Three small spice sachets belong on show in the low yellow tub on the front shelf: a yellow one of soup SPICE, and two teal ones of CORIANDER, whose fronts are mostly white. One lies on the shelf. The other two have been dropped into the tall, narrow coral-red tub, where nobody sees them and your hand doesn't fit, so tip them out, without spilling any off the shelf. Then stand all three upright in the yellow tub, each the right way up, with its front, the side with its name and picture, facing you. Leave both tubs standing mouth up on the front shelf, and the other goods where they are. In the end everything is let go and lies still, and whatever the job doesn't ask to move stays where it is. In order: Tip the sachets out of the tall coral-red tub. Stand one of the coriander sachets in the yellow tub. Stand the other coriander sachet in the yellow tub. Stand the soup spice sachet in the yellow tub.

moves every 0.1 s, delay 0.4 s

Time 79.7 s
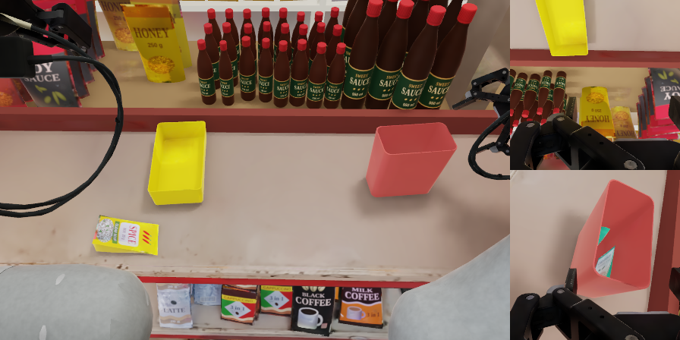C551 R587637383428569506478468592088e568519309 L421582368499588548400499501088e433541218

R502505504491503506500
R503505503491502505500
R502505503490502505500
R503506504490502505500
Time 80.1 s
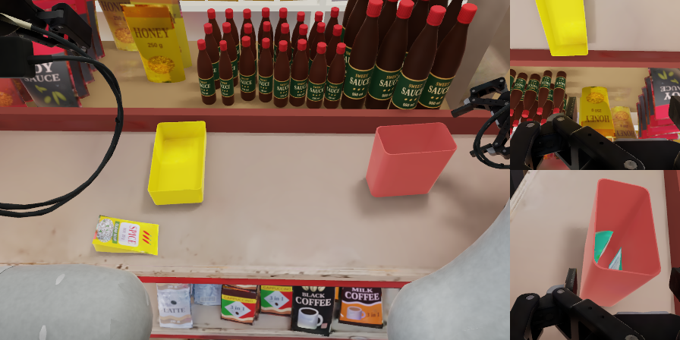C551 R588641384421561499487484598088e569526322 L421582368499588548400499501088e433541218

R502505503494502503500
R501501502
R500498501
hold
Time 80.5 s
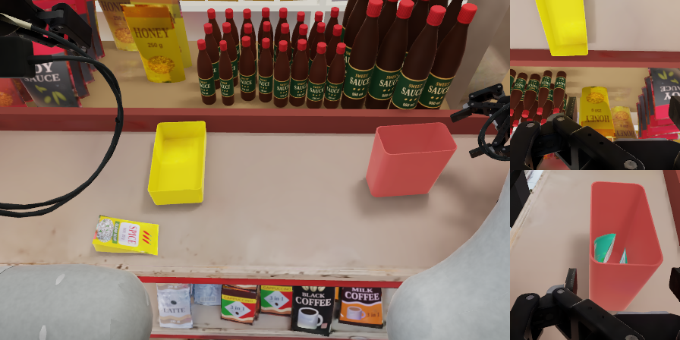C551 R589643385416555494491497600088e572532329 L421582368499588548400499501088e433541218

hold
hold
hold
hold
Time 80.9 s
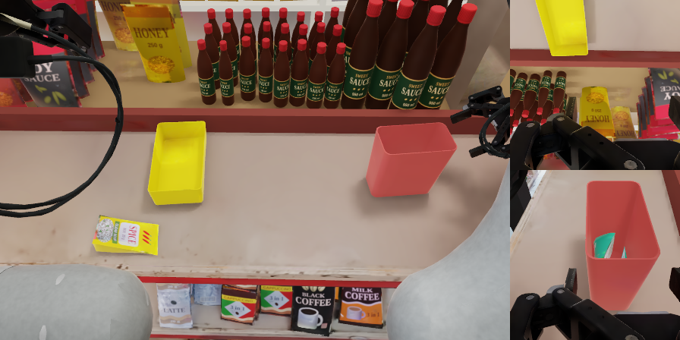C551 R589644386415553493492500600088e573535331 L421582368499588548400499501088e433541218

R491504500
R482508501
R485507501
R490505501
R493503500500500500500
R489506499
R488507500
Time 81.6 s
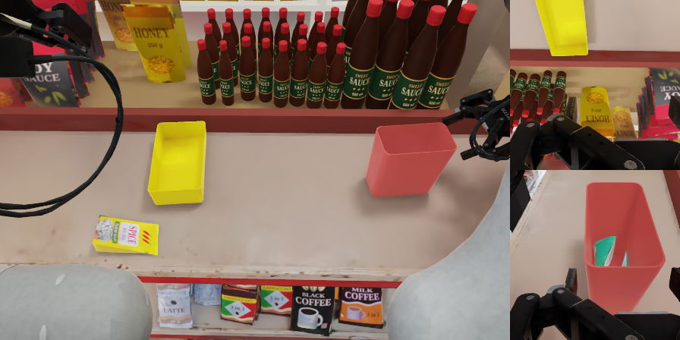C551 R584647386415553492492501600088e572534331 L421582368499588548400499501088e433541218

R494504500
R496502499
R495502500
R493504500
